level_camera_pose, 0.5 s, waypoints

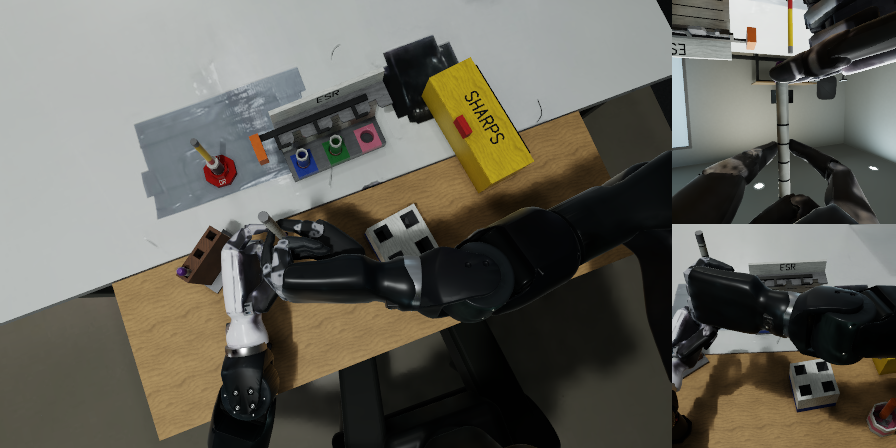R -68 537 78, -61 26 75, -78 -1 -63, 9, tips 5 103 174, 7 133 189, -8 97 125, -27 96 127, -46 99 126. L -64 593 80, 64 -56 52, -63 0 78, 10, tips 36 103 155, 39 140 164, 38 104 105, 57 107 99, 74 111 95. Camera 841, 0 99 16, 100 0 0
R483634270439526575422499437009t500500500i500500500m500500500r500500500l500500500 L484648270564444552437500578010t500500500i500500500m500500500r500500500l500500500

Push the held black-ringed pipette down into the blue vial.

R483634270439526575422499437000 L484648270564444552437500578033t500496501i501508502
